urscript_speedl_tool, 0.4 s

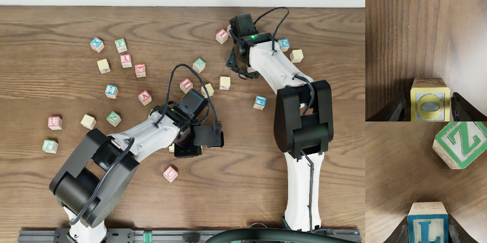R 207 883 491, 14 94 30, 91 0 -42, 30. L 51 884 235, 34 94 -1, 2 -2 -100, 41. Camera 911, 1 94 33, 100 -2 0

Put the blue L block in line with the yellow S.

speedl(in_tool([0.031, -0.006, -0.068, 0.06, 0.09, 0.05]), a=5) # right
rq_move(195) # right
speedl(in_tool([0.000, -0.043, -0.084, 0.11, 0.07, -0.04]), a=5) # left
rq_move(148) # left
